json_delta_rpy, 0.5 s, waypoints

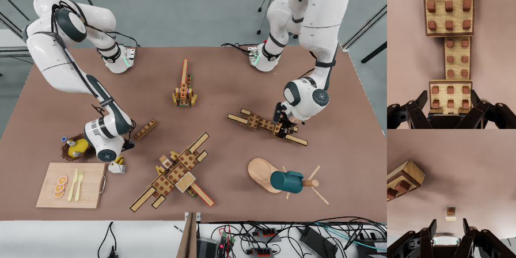R 479 -418 64, -67 -24 -70, 35 -94 0, 60. L 505 524 43, 2 1 -100, -93 38 -1, 89. Camera 827 28 939, -34 -2 -94, 0 100 -2

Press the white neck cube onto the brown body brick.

{"right": {"position": {"x": 0.0, "y": 0.1, "z": 0.0}}, "left": {"position": {"x": -4.5, "y": -3.4, "z": 49.5}, "rotation": {"roll": -0.3, "pitch": 0.5, "yaw": 0.7}}}
